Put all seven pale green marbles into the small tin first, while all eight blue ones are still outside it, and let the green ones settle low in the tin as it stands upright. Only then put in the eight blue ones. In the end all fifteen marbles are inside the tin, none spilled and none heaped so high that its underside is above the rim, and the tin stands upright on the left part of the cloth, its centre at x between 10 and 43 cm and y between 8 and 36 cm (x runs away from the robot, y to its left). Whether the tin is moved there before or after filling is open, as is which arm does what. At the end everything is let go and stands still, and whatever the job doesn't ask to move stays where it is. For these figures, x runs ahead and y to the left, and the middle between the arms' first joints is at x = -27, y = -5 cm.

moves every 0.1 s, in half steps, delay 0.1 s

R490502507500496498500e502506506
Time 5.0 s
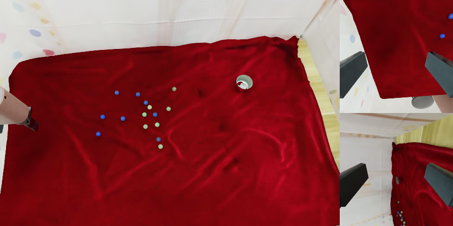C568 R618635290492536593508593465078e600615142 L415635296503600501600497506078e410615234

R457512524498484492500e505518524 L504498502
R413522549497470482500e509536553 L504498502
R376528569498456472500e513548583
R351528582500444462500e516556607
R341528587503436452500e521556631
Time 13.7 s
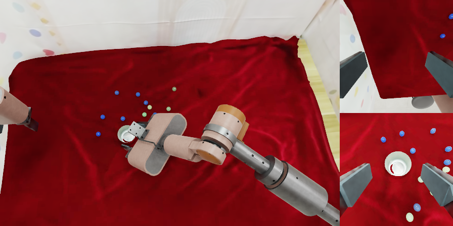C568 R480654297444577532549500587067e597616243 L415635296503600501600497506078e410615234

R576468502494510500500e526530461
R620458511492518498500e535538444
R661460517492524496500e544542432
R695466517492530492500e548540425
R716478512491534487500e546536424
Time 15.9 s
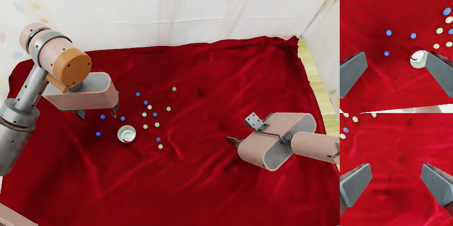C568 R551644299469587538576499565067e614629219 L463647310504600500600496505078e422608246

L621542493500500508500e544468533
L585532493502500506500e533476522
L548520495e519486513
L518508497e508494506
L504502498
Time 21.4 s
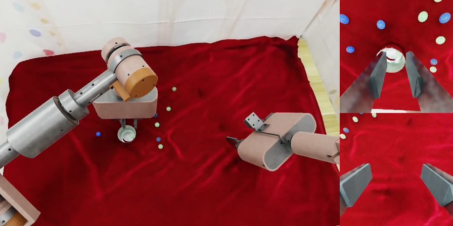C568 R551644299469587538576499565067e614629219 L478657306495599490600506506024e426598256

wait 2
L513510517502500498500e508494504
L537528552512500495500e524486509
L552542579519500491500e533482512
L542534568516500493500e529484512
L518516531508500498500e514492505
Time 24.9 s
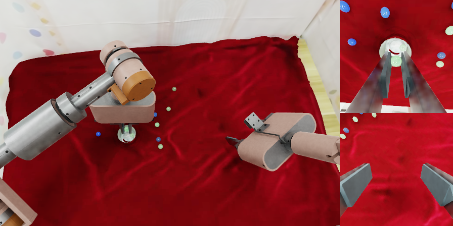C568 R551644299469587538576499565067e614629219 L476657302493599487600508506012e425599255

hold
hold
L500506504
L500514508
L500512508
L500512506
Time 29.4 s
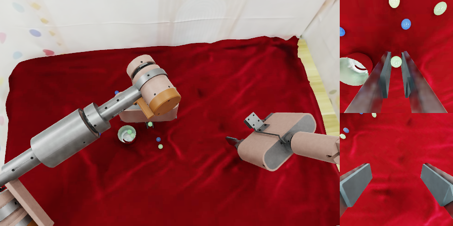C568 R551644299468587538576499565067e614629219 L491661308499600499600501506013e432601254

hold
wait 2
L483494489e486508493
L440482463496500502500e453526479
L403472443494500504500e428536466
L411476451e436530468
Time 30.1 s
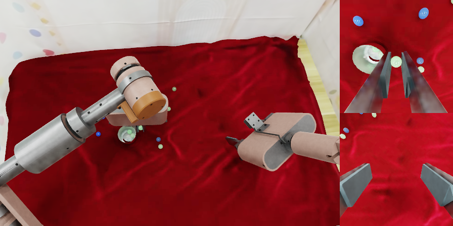C568 R551644299468587538576499565067e614629219 L483658302499600498600501506013e426603252

L455490477e467514484
L488498495
hold
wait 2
L500510500
L502522500
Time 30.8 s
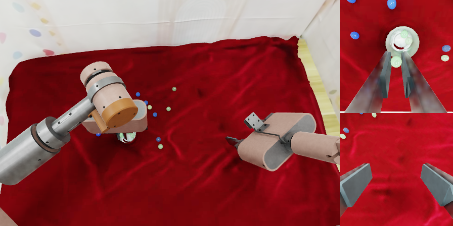C568 R551644299468587538576499565067e614629219 L474656298497600496600503506013e418607248

L500518500
L500516500
L500518500
L500518498
L498512500498500502509
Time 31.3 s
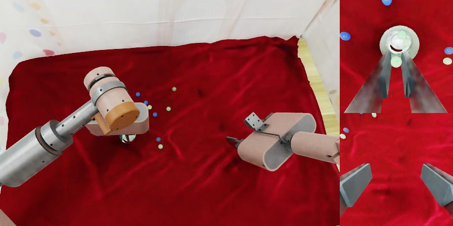C568 R551644299468587538576499565067e614629219 L475660297499600496600502506013e419608247

L498508500
L500504500500500500514
L500500500500500500505
L524482507500500500504
L547466515
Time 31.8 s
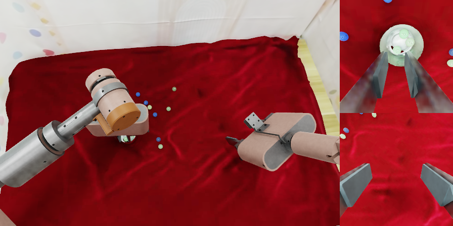C568 R551644299468587538576499565067e614629219 L475661297497600495600503506021e419608247

L535474512
L514490505
hold
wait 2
L539516488502500500500e525510491
L614540464508500496500e576524472
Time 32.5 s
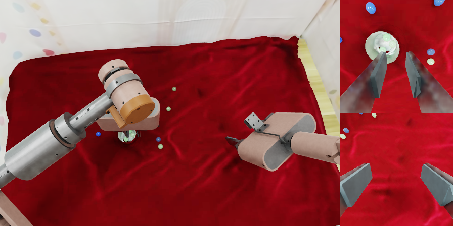C568 R551644299468587538576499565067e614629219 L482658300498600496600503506024e425606249

L637542456508502494500e588526467
L580522468e551512481
L523506491
hold
hold
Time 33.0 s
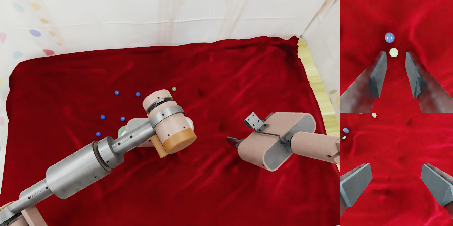C568 R551644299468587538576499565067e614629219 L501664293501600500600499505024e437609245

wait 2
L498508500
L498516502
L498524502
L498528500
L500522498
L500516498
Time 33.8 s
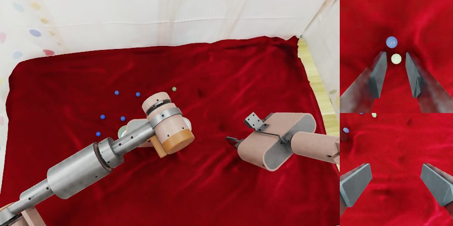C568 R551644299468587538576499565067e614629219 L500668293500600500600500506024e436610244

L500508500500500500484
L500504500500500500484
L500498500500500500494
L500494500
L500482500
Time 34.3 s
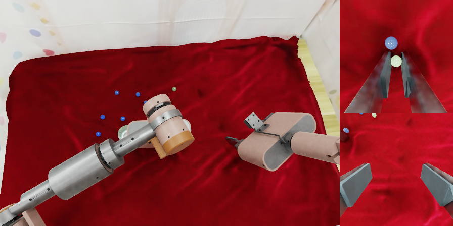C568 R551644299468587538576499565067e614629219 L500670293500600500600500506012e436610244

L500472500
L474458507498500502506
L447450511
L461468510
L486490505
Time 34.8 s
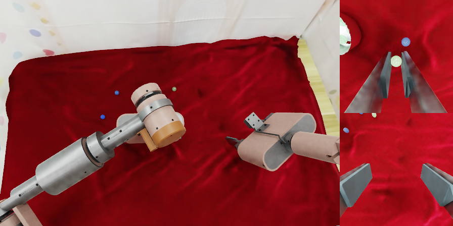C568 R551644299468587538576499565067e614629219 L494662295499600499600501507012e433609246

hold
hold
L470494506496500502500e482494507
L409480519492500504500e441484519
L393476522492500504500e429480520
L437484517e457488512
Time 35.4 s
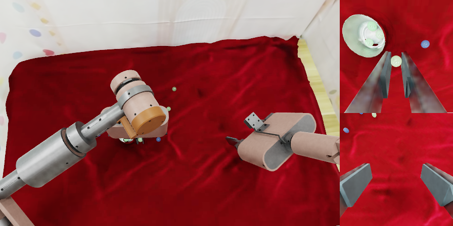C568 R551644299468587538576499565067e614629219 L483659297498600495600502506012e427607248

L484496505
hold
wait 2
L500506502
L500516500
L502518500
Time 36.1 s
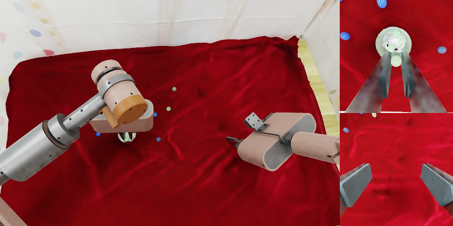C568 R551644299468587538576499565067e614629219 L477658298497600494600503506012e422606249

L502518500
L500512500
L498508500500500500509
L500506500
L500504500500498502514
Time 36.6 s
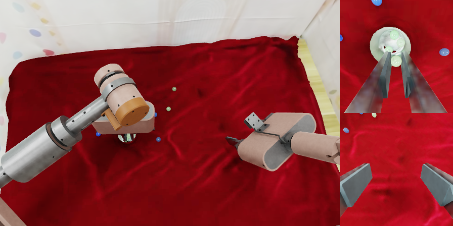C568 R551644299468587538576499565067e614629219 L478661298498600494600503506013e422606249

L500500500500500502506
L507482522500500500504
L516466545
L512476535
L503490512
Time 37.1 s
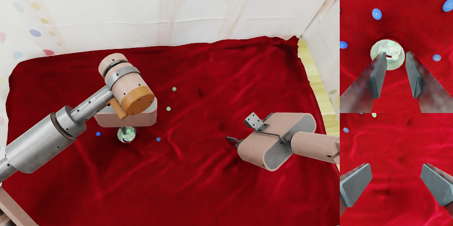C568 R551644299468587538576499565067e614629219 L479658303497600494600504506024e425604251

hold
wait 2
L515508513504498500500e512496503
L556522543514498499500e538490508
L596532575528498500500e567480514
L617528593536500498500e583474515
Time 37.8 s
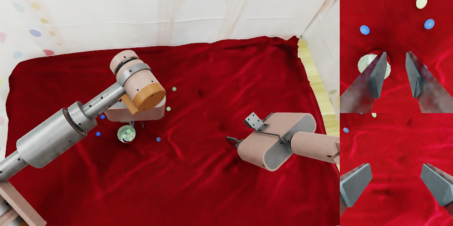C568 R551644299468587538576499565067e614629219 L487661310498600501600502508024e430601253

L609518584536504498500e578472510
L575506556526504499500e554480507
L533502522510504501500e526490503
L508500504
hold
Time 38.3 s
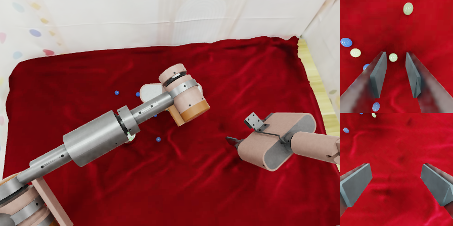C568 R551644299468587538576499565067e614629219 L507664324500597522600499506024e443597255

hold
hold
L498508502
L498518502
L498526500
L498528500
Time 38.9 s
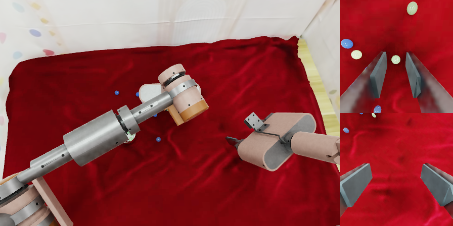C568 R551644299468587538576499565067e614629219 L506665325499597522600499506024e444597255

L498522500
L500516500e511510489
L500508500500500502484e511510489
L502504498500498500484
L500500498500498500494
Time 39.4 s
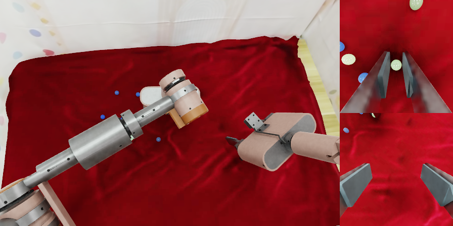C568 R551644299468587538576499565067e614629219 L506669325499597523600500505014e445598253

L500494498
L500482498
L500472500
L477458483490488501500
L454450465478474503500
